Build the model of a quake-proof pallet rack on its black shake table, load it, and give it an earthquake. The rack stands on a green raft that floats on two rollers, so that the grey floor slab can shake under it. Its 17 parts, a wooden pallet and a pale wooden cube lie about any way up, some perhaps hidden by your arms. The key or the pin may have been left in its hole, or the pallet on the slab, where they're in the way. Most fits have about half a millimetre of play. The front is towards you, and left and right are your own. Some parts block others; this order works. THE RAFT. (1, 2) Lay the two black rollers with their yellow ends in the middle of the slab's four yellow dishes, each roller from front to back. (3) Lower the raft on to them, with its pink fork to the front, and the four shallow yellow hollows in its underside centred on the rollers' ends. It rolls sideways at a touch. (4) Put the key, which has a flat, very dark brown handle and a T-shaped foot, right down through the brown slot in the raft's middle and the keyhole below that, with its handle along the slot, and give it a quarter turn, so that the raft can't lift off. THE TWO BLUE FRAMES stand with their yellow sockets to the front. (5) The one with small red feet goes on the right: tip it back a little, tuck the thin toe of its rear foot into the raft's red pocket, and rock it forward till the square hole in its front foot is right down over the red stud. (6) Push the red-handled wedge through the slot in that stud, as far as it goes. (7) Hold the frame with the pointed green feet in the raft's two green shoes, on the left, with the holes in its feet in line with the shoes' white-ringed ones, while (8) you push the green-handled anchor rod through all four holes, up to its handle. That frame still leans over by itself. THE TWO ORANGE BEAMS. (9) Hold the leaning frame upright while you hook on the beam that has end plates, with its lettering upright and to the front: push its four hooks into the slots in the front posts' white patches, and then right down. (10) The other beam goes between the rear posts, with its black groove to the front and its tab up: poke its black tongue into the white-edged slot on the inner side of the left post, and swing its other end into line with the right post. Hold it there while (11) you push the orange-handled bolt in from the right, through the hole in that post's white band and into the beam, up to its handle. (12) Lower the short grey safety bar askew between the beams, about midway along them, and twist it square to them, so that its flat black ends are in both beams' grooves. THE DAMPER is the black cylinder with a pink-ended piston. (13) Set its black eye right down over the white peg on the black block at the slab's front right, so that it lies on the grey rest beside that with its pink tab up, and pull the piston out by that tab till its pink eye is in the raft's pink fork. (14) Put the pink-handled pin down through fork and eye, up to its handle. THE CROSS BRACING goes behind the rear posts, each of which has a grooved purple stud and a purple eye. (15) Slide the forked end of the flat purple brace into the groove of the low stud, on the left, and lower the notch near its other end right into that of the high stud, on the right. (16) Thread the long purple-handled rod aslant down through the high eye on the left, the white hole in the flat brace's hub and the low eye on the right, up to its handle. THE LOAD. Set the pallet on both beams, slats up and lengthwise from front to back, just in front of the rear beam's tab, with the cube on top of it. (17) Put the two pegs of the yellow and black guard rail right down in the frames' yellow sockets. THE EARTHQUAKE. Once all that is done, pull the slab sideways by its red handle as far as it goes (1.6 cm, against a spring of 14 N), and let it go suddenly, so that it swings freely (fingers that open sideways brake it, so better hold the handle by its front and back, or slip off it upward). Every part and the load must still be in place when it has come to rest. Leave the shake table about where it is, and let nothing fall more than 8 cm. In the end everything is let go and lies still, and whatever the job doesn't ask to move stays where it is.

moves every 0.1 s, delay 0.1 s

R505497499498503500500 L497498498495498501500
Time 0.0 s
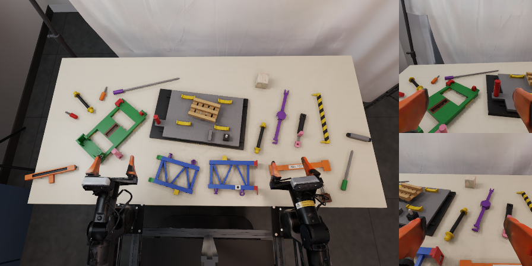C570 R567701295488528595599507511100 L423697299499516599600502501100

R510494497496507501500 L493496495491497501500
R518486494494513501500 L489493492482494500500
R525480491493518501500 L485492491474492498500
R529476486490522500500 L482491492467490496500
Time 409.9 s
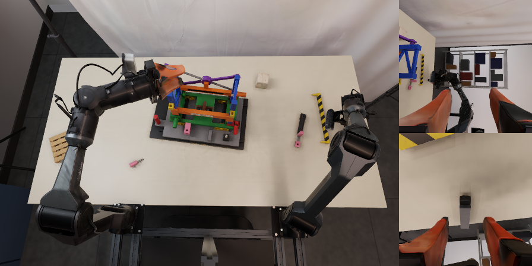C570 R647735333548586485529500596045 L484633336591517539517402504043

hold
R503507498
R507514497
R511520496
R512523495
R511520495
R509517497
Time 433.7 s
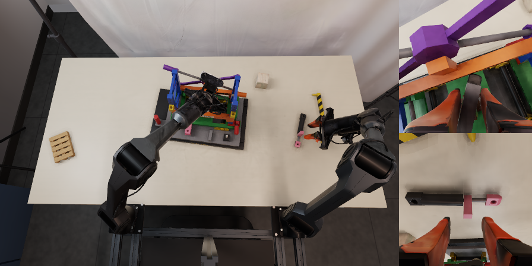C570 R601730332453587517468501405041 L500715360508586550590515460021

L490496506496468483490
L490496507496470483490
L490496507496471484490
L490496507496471484490
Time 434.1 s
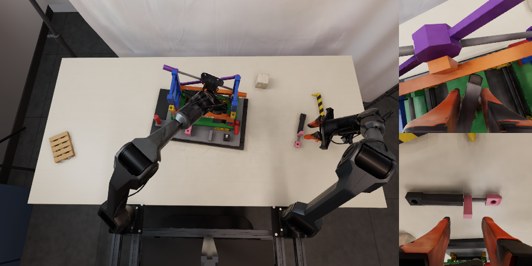C570 R601730332453587517468501405041 L500714360506586550592515463022

L491496506497471484490
L491496506497471484490
L491496506497473484490
L492497506497474485490
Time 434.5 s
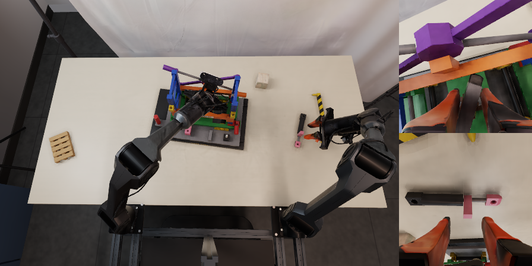C570 R601730332453587517468501405041 L500714360505587550593514466023

L493497506498476486490
L494497505498477486490
L494497505499479487490
L495497505499480488490
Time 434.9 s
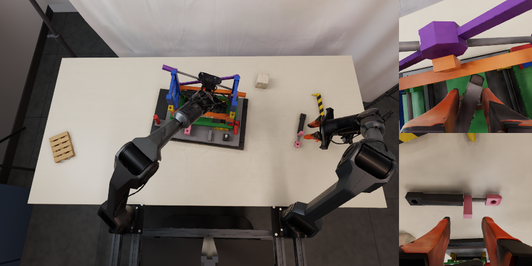C570 R601730332453587517468501405041 L499714360505587549595511470025

L495497505499481489490
L495497505499482489490
L496498505499483489490
L496498505500484490490
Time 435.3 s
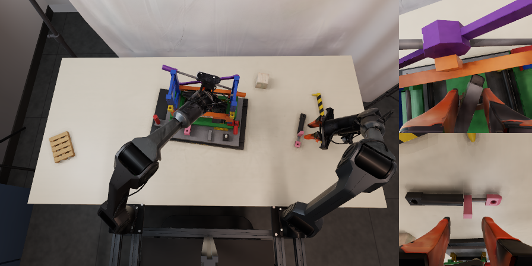C570 R601730332453587517468501405041 L499714360505587548596510473026

L497498504500484491490
L497498504500485491490
L497498504500484491490
L497498504500484492490
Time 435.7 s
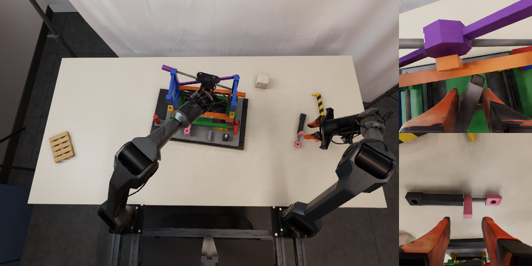C570 R601730332453587517468501405041 L499714360505588548596509474026

L496498504500482492490
L496498504500481491490
L496498504500480491490
L495498504500479491490
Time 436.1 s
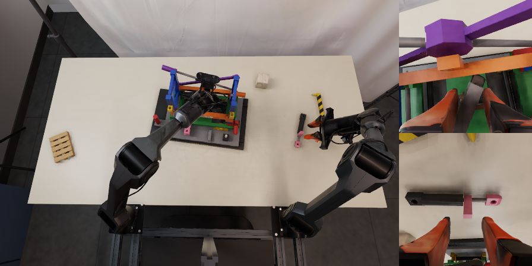C570 R601730332453587517468501405041 L499714360504588548597509476027

L495498504500479491490
L495498504500478491490
L495498504500479491490
L495498504501480491490
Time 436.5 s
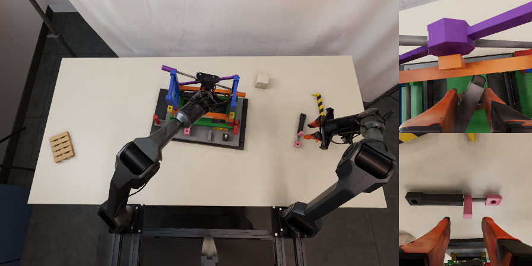C570 R601730332453587517468501405041 L499714360502588548598509480028

L495498505501481490490
L495499505500482490490
L495499505500482490490
L495498505500482490490
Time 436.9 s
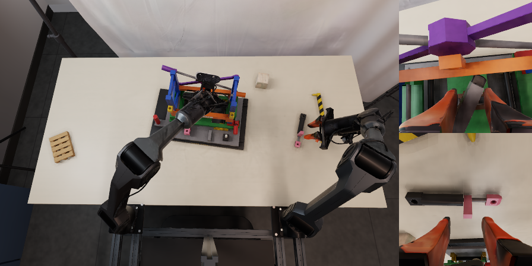C570 R601730332453587517468501405041 L499714360501587549598509481029

L495498505500482490490
L495498505500482490490
L495497504500485490490
L496496504500487489490
L496496504500489489490
L496496504501490490490
L497496504501492491490
L498496504501493492490
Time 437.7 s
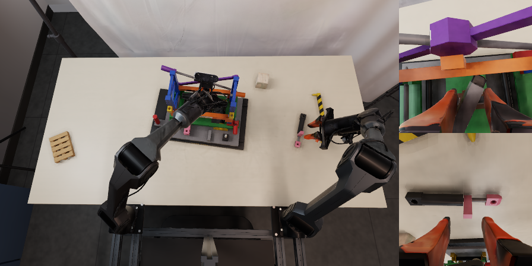C570 R601730332453587517468501405041 L499714359504588548598506481029

L499496505501495493490
L499496505502496494490
L500496504502498494490
L500496505502499495490
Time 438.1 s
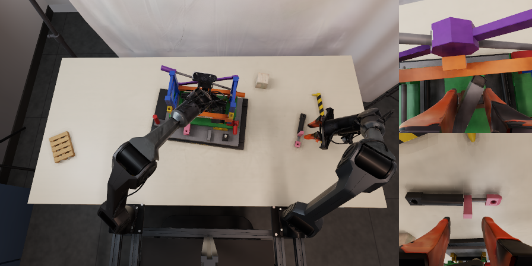C570 R601730332453587517468501405041 L498714359507588547598502481029

L501496505503501496490
L501496505503502497490
L502496504503504498490
L503496504504505498490
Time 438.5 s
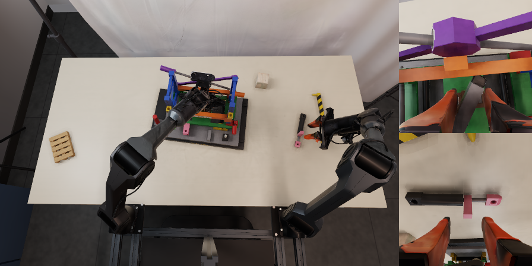C570 R601730332453587517468501405041 L498714359510589545598499480029

L505496504504507499490
L505497504505508500490
L506496503505509501490
L507496502505510501490
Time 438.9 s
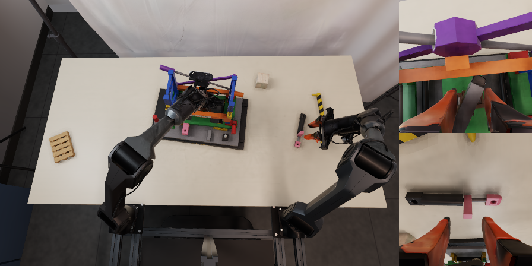C570 R601730332453587517468501405041 L497714360512589545598497479029

L508495501505511501490
L509495500505512502490
L510494498505513502490
L510494498506514503490
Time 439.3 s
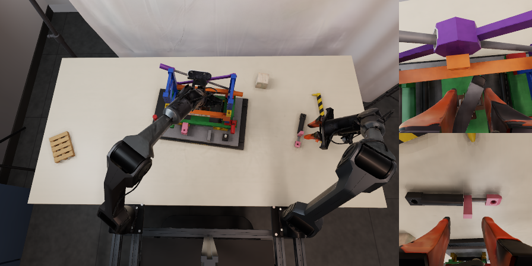C570 R601730332453587517468501405041 L497714361515588544597495477029

L510494498506516504490
L511494498507517505490
L511494498507518505490
L511494498508519506490
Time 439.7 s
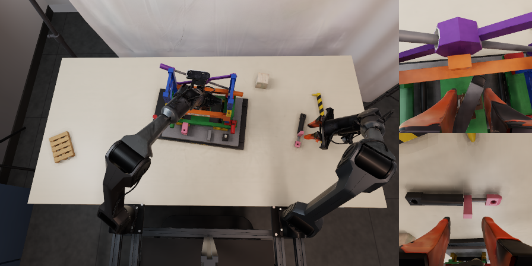C570 R601730332453587517468501405041 L497714361518588543597492476029

L511494498508519506490
L511494497508519507490
L511493497508519507490
L511493497508520507490
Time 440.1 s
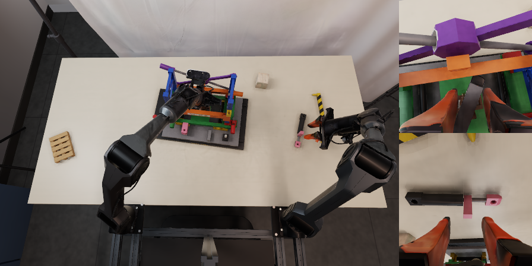C570 R601730332453587517468501405041 L497714361520588543596491473027

L511493497508520506490
L512493497509520506490
L512493497509520507490
L513493497509520507490
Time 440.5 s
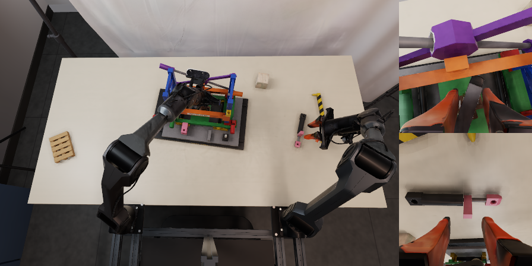C570 R601730332453587517468501405041 L497714361522588542595491469025

L513494496509521507490
L514494496509521506490
L514494496509521506490
L515494496509521506490
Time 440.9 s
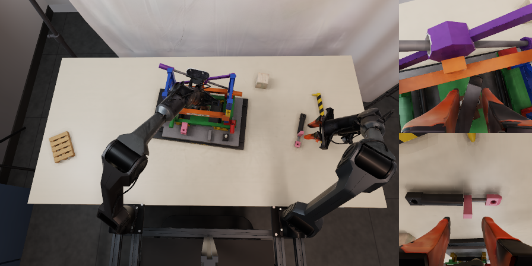C570 R601730332453587517468501405041 L496714361525588541593491464024

L515494496509521507490
L515494496509521507490
L515494495509521507490
L515494495509521506490
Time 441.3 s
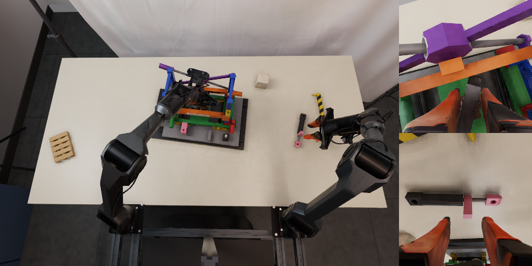C570 R601730332453587517468501405041 L496714361526588540591491460022

L515495495509521506490
L515495495509521507490
L515495495509521507490
L515496494509521507490
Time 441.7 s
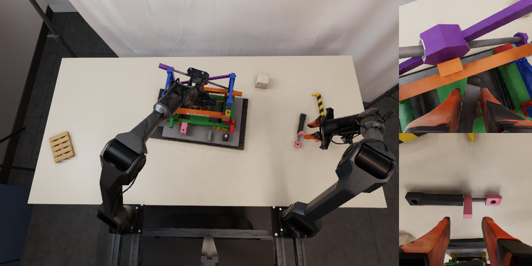C570 R601730332453587517468501405041 L496714361529588538589490456020

L516496494509522507490
L516496494509522508490
L517497494509523508490
L518497494509523507490
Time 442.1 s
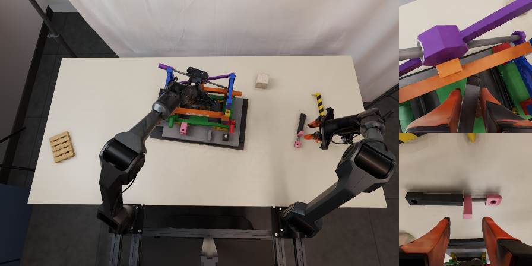C570 R601730332453587517468501405041 L496714361530588537588490453019

L518497494509524507490
L518498494510524507490
L518498493510524507490
L518498493510524508490
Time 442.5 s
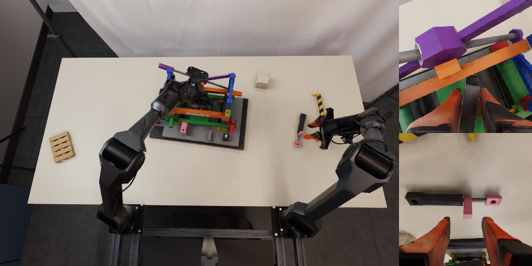C570 R601730332453587517468501405041 L496714361532588535586489450019

L518498493511524508490
L519498493511524508490
L519498493511525507490
L519498492510525507490
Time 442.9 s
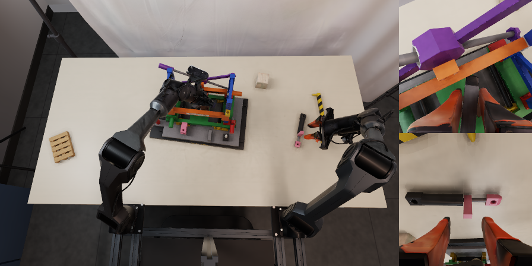C570 R601730332453587517468501405041 L496714361534588534583489446018

L519498492510525507490
L519498492511525507490
L519498492511525507490
L519498492511525507490
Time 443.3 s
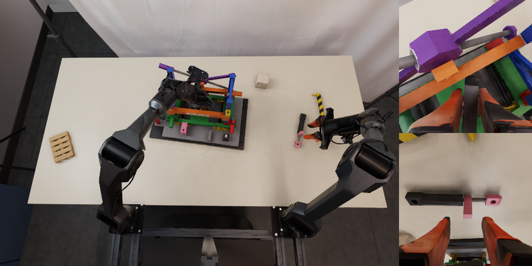C570 R601730332453587517468501405041 L496714361536588532581488442017

L520499491511525508490
L520499490512525509490
L520499490512524508490
L520499490511523508490
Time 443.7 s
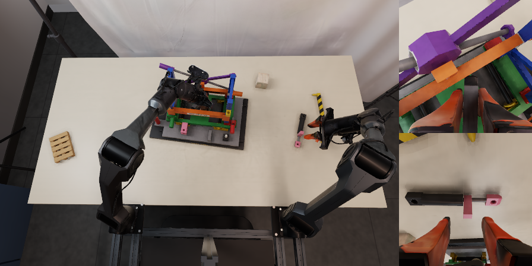C570 R601730332453587517468501405041 L496714361537587531578489439016

L520499490511523508490
L520500490511522508490
L519500490511522508490
L517501491510521508490
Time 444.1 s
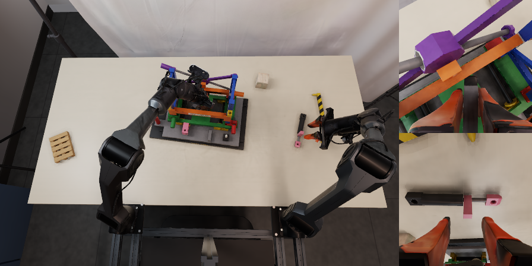C570 R601730332453587517468501405041 L497713361538587532577490437016

L514502490508519508490
L510503491506516506490
L505503494505513505490
L501503497504510504490
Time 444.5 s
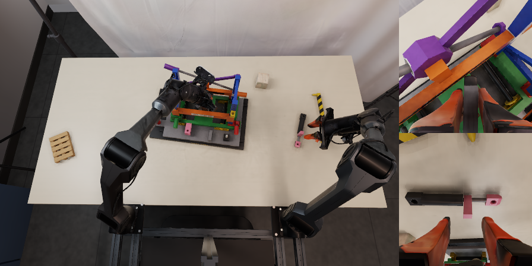C570 R601730332453587517468501405041 L501713360538586533571496429016

L499503498502507503490
L499503498501505502490
L499503498500503502490
L499503498
